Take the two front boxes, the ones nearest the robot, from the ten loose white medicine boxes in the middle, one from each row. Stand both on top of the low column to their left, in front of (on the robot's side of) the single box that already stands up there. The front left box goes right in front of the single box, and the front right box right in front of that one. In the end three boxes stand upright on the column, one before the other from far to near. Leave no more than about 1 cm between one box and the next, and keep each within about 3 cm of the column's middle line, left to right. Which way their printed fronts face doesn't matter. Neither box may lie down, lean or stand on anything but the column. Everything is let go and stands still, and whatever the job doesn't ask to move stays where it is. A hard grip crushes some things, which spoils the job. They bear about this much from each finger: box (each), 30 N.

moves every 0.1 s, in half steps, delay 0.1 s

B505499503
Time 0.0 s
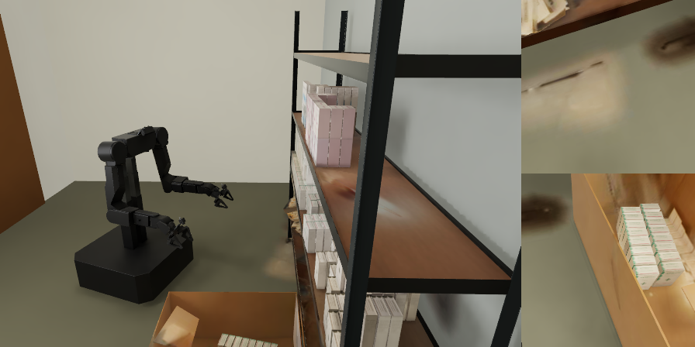C521 R400763648575555463464488408099e288737684 L447762776581555481469513406100e339737821

R497504497 L505492502 B510498506
R497506497 L505494502 B515497508
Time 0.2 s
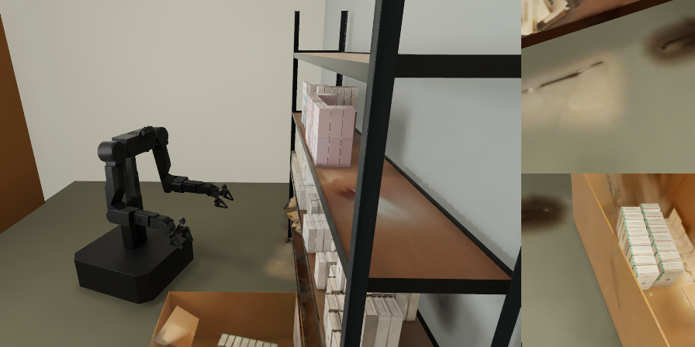C521 R400763648575555463464488408099e288737684 L447762776581555481469513406100e339737821

L503494501 B519496509
L503494501 B520495510
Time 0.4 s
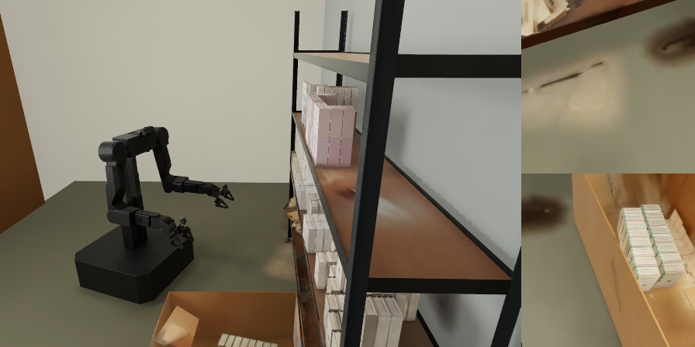C521 R402763648575555464464488407099e290737684 L449762776581555481469513406100e340737820

L505494502 B520495511
L503496501 B520495510
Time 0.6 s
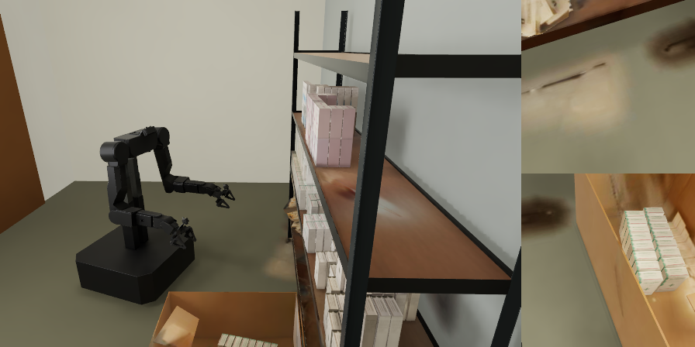C521 R405763648576555464465488407099e293737683 L451762777582555482470513405100e341737820

B520495510
B520494510
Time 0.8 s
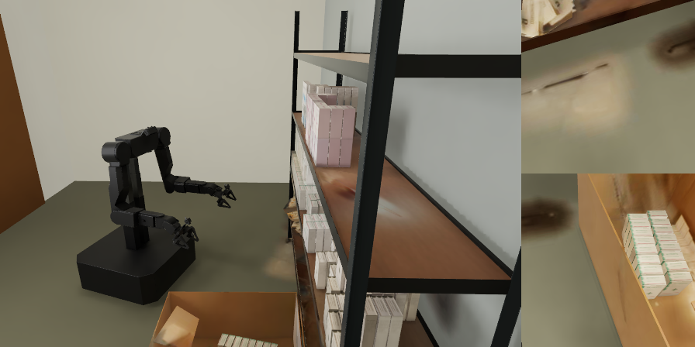C521 R408763648576555465466488407099e295737682 L452762777582555483471513405100e342737819

B520494510
B520494510
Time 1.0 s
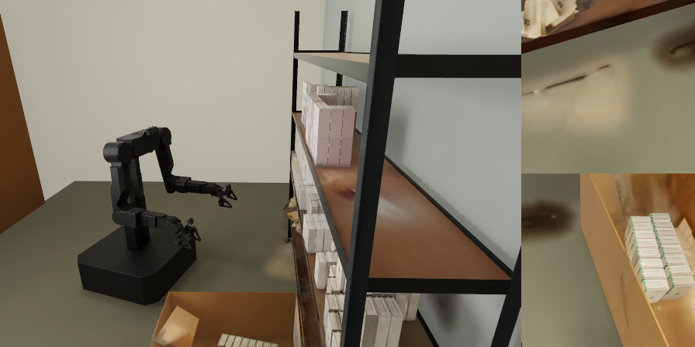C521 R412763648577555466467488406099e299737680 L454762778582555484472513405100e344737818

B521494510
B521495510
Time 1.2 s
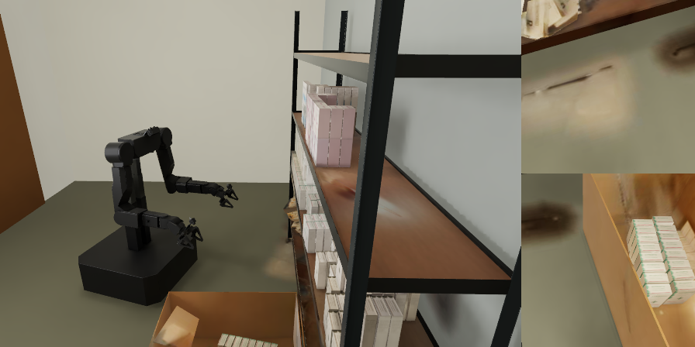C521 R415763648577555467468488406099e301737679 L456762778582555485473513405100e346737817

B521495510
B520495510
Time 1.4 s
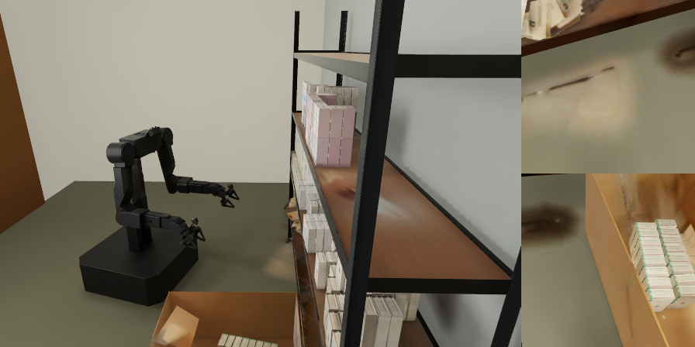C521 R417763648577555467469488406099e304737678 L458762779582555486474513404100e347737817

B520495510
B520494510
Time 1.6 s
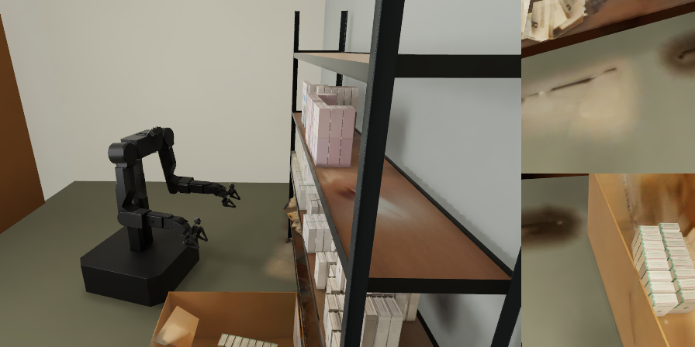C521 R422763648578554468470488405099e308737677 L460762779583555487475513404100e349737816

B520494510
B520494510
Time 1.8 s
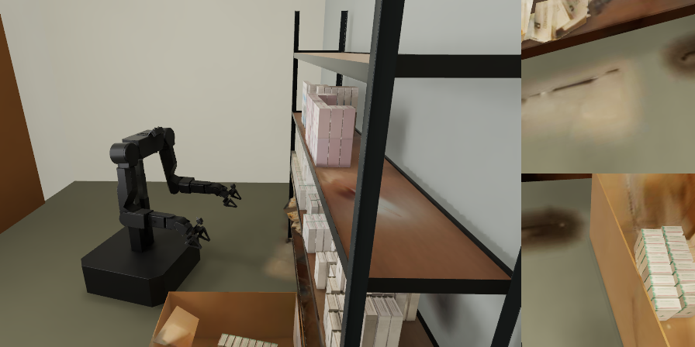C521 R425763649578554469471488405099e310737676 L462762780583555488476513404100e350737816

B520494510
B520495510
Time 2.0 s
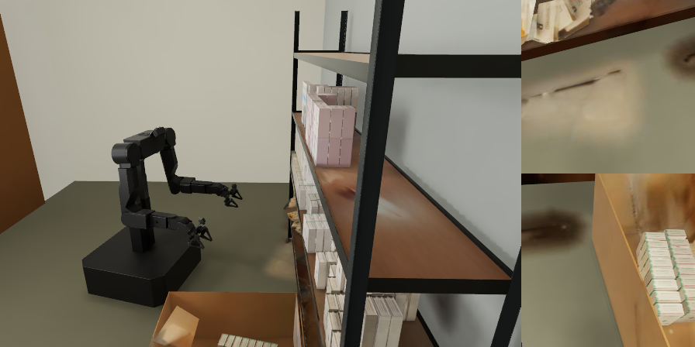C521 R428763649578554470472488405099e313737675 L464762780583555488478513404100e352737815

B520495510
B520495510
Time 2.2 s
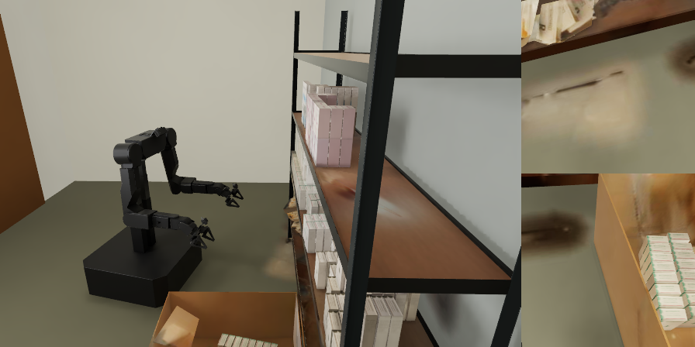C521 R431763649579554471473488404099e316737674 L466762781583555489479513403100e353737814

B520494510
B520494511
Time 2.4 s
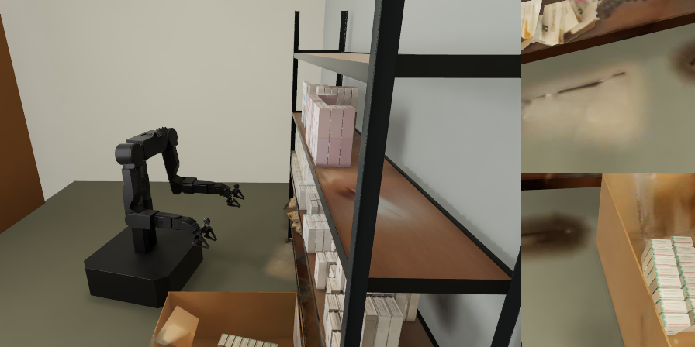C521 R435763649579554472474488404099e320737673 L468762782583555490480513403100e355737814

B520494510
B521494510
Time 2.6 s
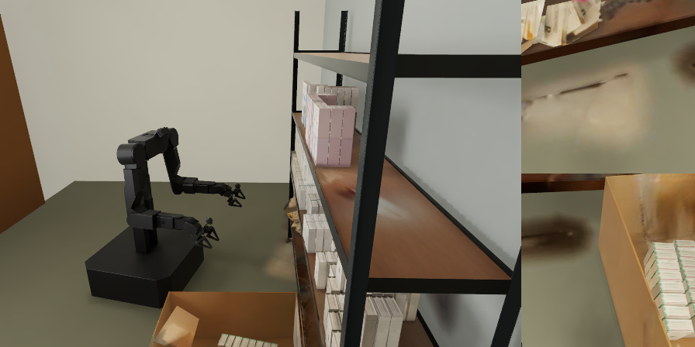C521 R437763649579554472475488404099e322737672 L469762782583555491480513403100e356737813

B521495510
B521495510
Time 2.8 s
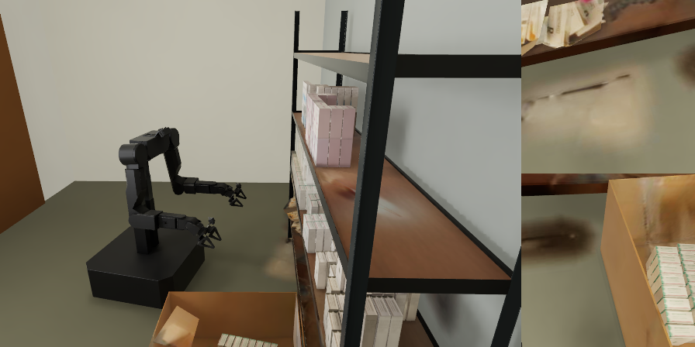C521 R441763650580554473476488404099e326737671 L471762783583555492482513403100e358737812

B520495510
B520494510
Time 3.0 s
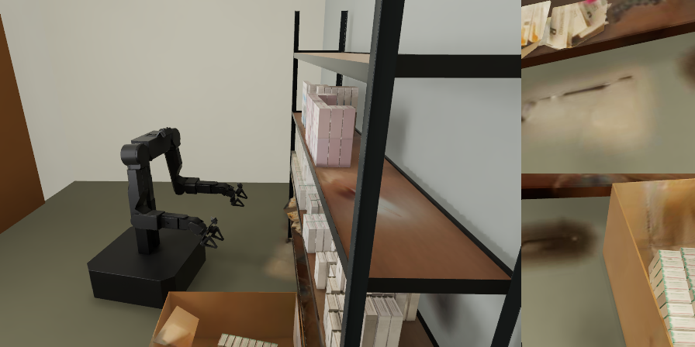C521 R445763650580554474477488403099e329737670 L473762784583555493483513402100e360737812

B520494510
B520494510
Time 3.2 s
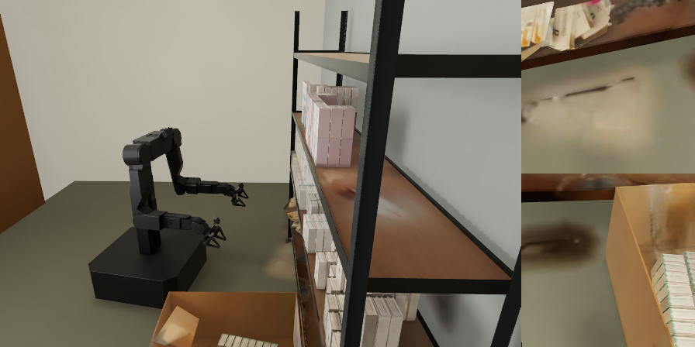C521 R448763650580554475478488403099e332737669 L475762784583555494484513402100e361737811

B520494510
B520494510
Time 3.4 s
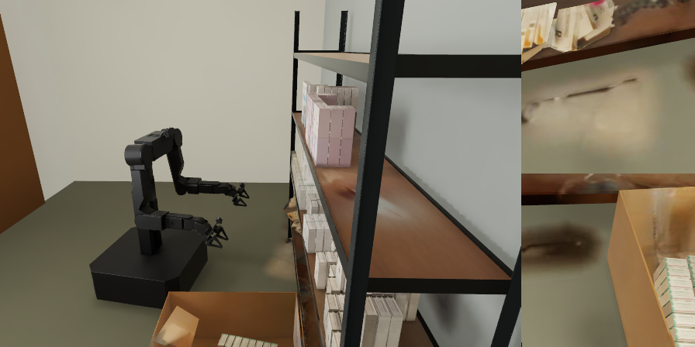C521 R450763651580554476479488403099e334737668 L477762785583555494485513402100e362737811

B520495510
B520495510
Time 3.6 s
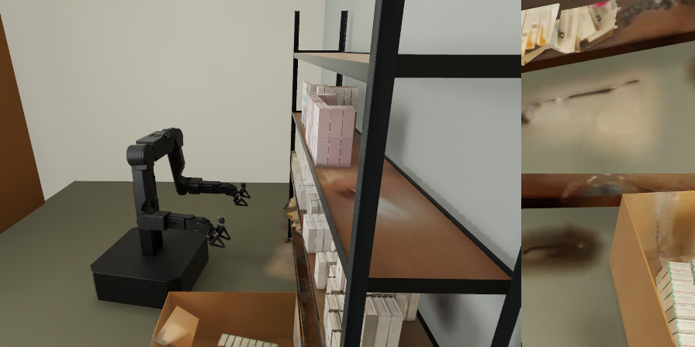C521 R454763651581554477480488403099e338737667 L479762786583555495486513402100e364737810

B520495510
B520494510
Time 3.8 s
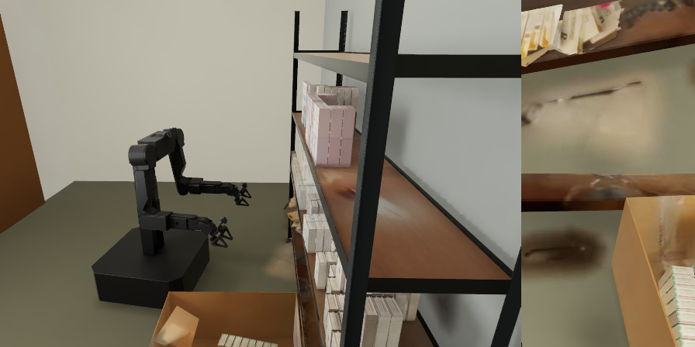C521 R458763652581554478481488403099e341737667 L481762786584555496487513402100e366737810

B520494510
B520494510
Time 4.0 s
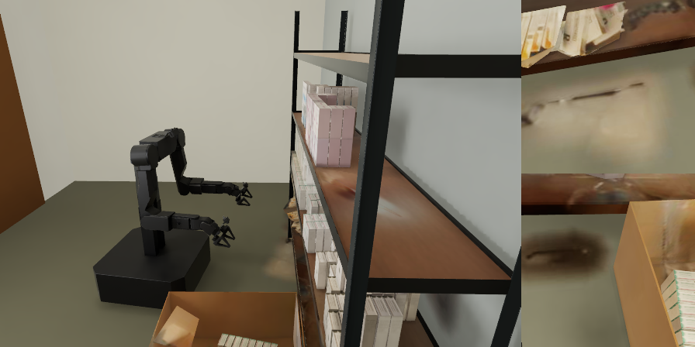C521 R461763652581554479482488402099e344737666 L483762787584555497488513402100e367737810

B520494510
B520494510
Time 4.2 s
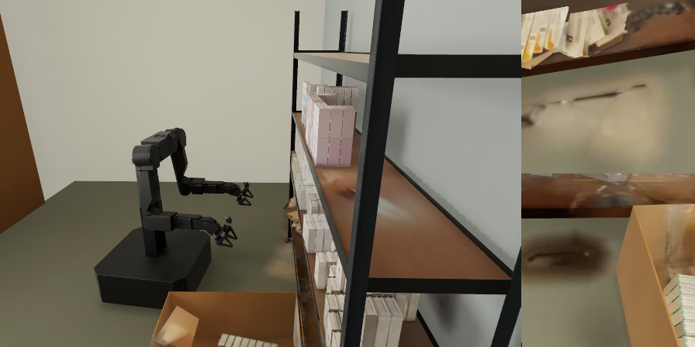C521 R464763653581554479483488402099e347737665 L484762788584555498489513402100e369737809

B520494510
B520494511
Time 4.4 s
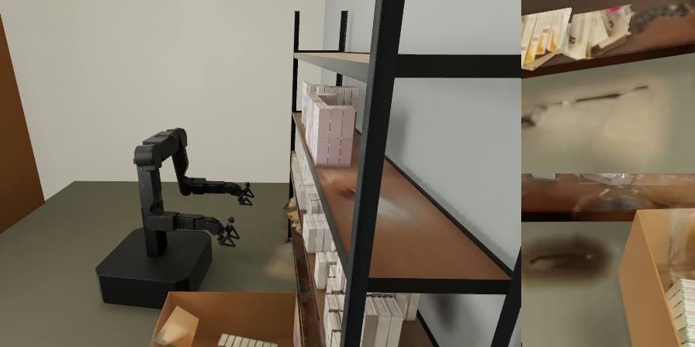C521 R467763653582554480484488402099e350737665 L486762789584555499490513401100e370737809

B520495510
B520495510
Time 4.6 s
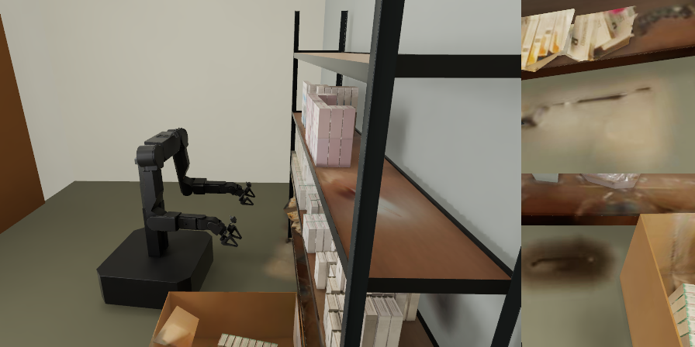C521 R471763654582554481485488402099e354737664 L488762790584555500491513401100e372737808

B520495510
B520495510
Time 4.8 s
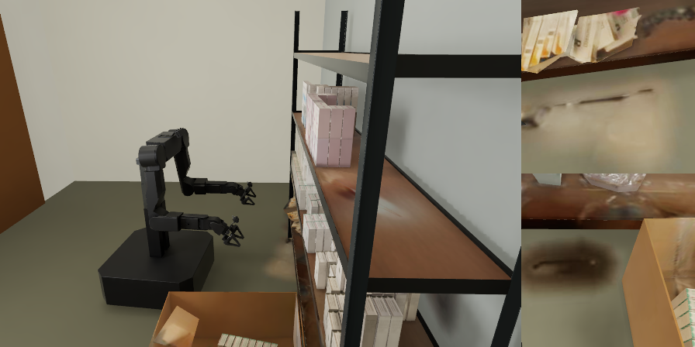C521 R473763655582554482486488402099e356737663 L489762790584555501492513401100e373737808

B520495510
B520495510
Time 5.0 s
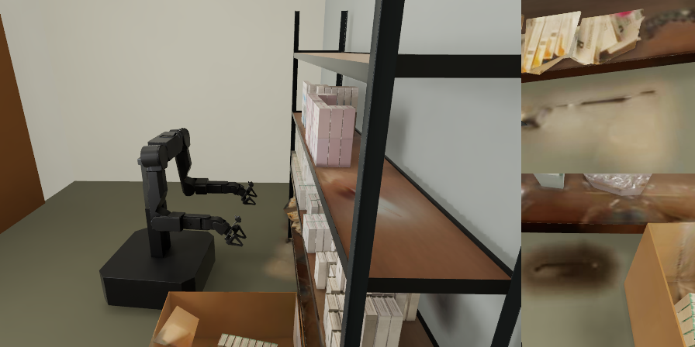C521 R477763655582554483488488402099e360737663 L491762791584555502493513401100e375737807

B520495510
B520495510
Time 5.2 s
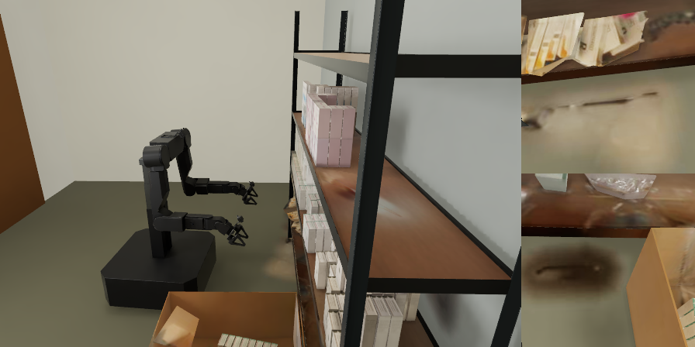C521 R480763656582554484489488401099e363737662 L493762792584555503494513401100e377737807

B521495510
B521495510
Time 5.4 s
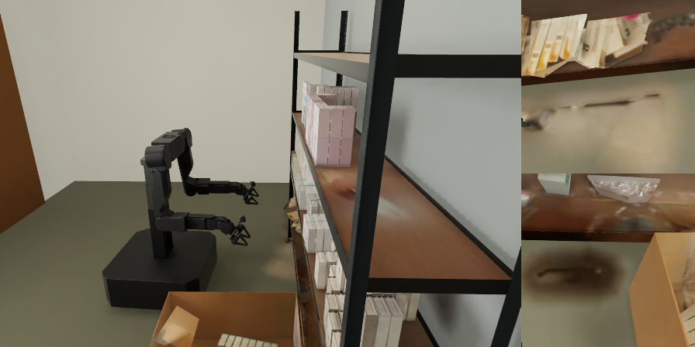C521 R483763657582554485490488401099e366737662 L495762793584555503495513401100e378737806

B521495510
B521495510
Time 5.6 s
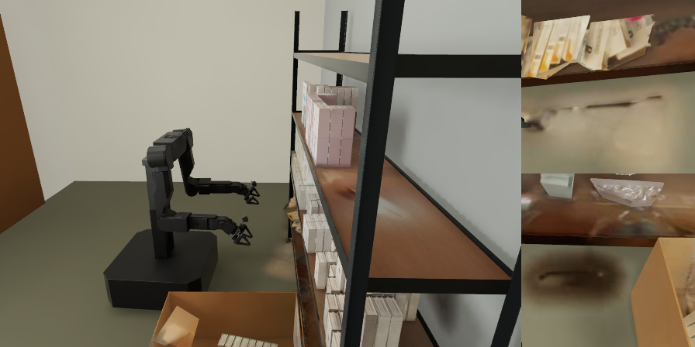C521 R486763657583554485490488401099e368737661 L496762793583555504496513401100e380737806

B520496510
B520496511
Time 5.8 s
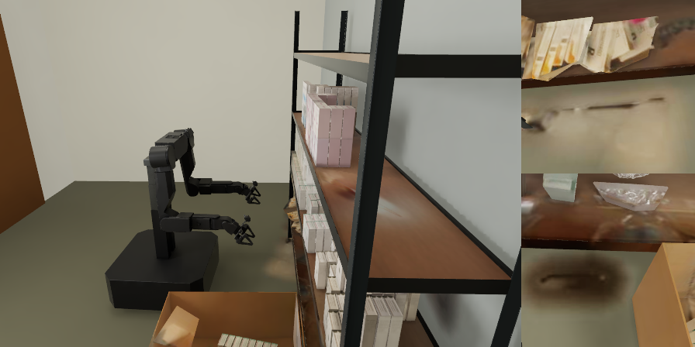C521 R490763658583554486492488401099e372737660 L498762794583555505497513401100e382737806

B520496510
B520496510
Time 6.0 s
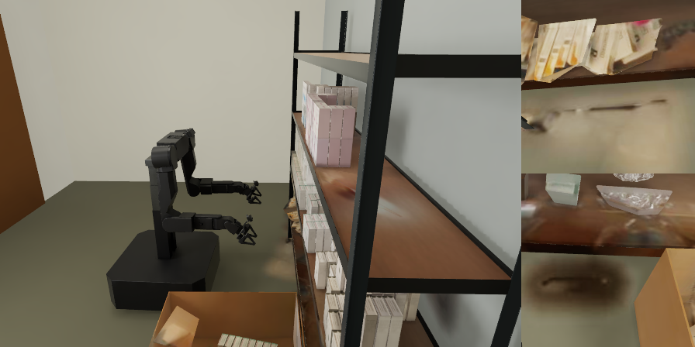C521 R493763659583554487493488401099e375737660 L500762795583555506498513401100e383737805

B521496510
B521497510
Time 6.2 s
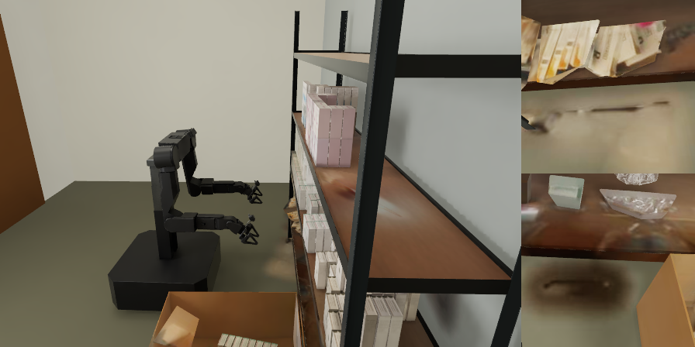C521 R496763660583554488494488401099e379737660 L502762796583555507499513401100e385737805

B521497510
B521497510
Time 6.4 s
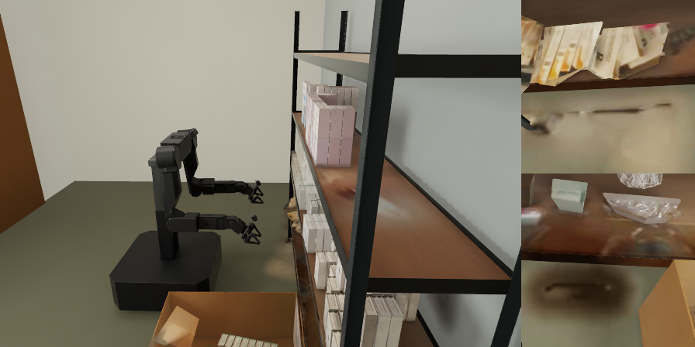C521 R499763661583554489495488401099e382737659 L504762797583555508501513401100e386737805

B516497508
B511498504
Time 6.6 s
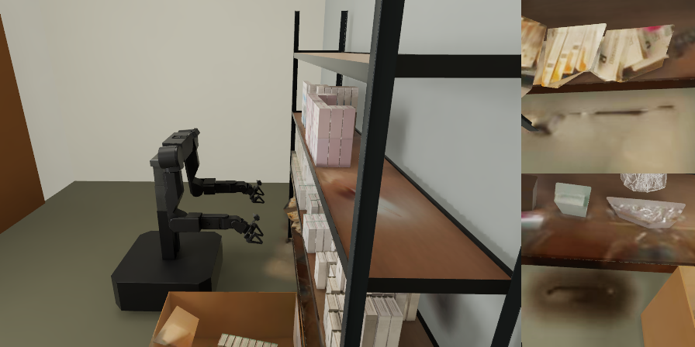C521 R503763662583554490496488401099e385737659 L505762798583555509502513401100e388737804

B506499502
hold
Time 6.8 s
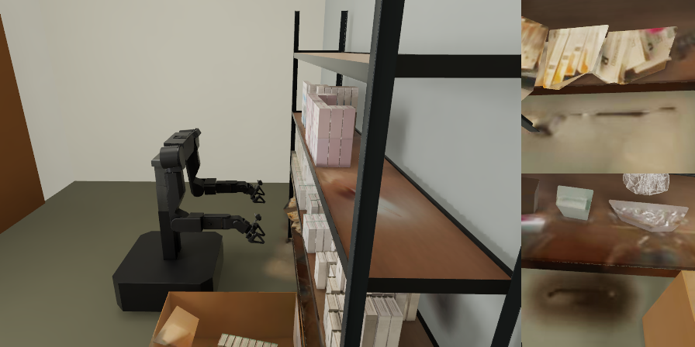C521 R504763662583554490497488401099e387737659 L506762799583555509502513401100e389737804

hold
hold
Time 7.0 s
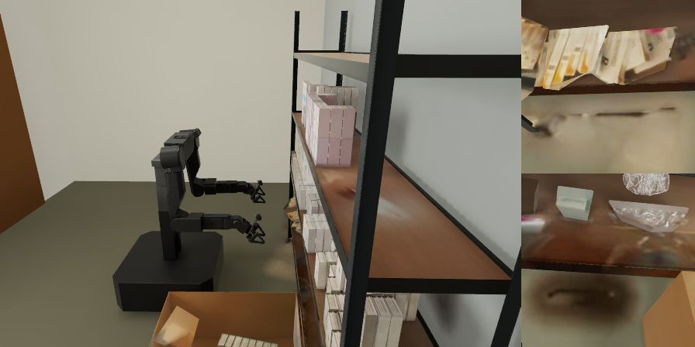C521 R505763662583554490497488401099e387737659 L507762799583555509502513401100e389737804

R506468502502500492500
R512436504504498484500
R518402506504498476500
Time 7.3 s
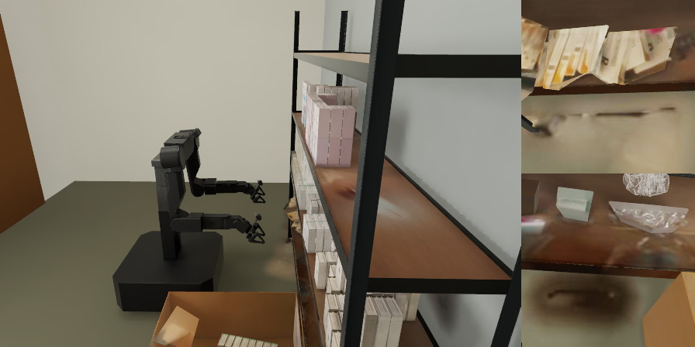C521 R505762662583554490497488401099e387737659 L507762799583555509502513401100e389737804

R518386502503500474500
R520382502504498476500
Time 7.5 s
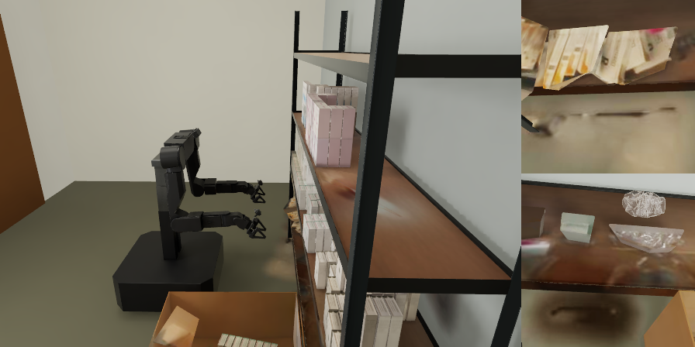C521 R506755663587549491496489401099e387737659 L507762799583555509502513401100e389737804

R522378502504498476500
R524372500503500474500
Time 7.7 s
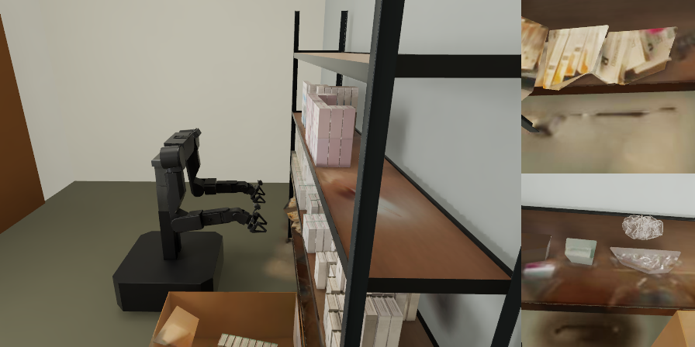C521 R508742664591541493496492400099e388737659 L507762799583555509502513401100e389737804

R522376500503500474500
R520380502503498474500
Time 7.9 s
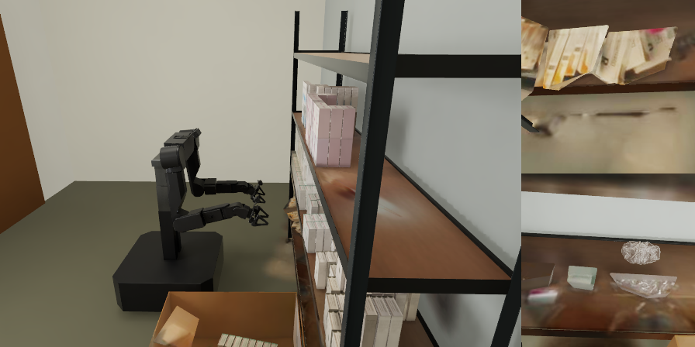C521 R510734664593535493496493400099e390737659 L507762799583555509502513401100e389737804

R518380502504498476500
R518380502504498476500
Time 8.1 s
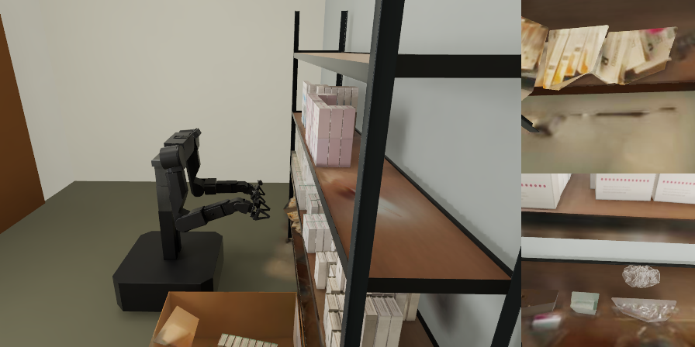C521 R512721664596527495496495400099e394736658 L507762799583555509502513401100e389737804

R518376502503498474500
R518380502504498476500
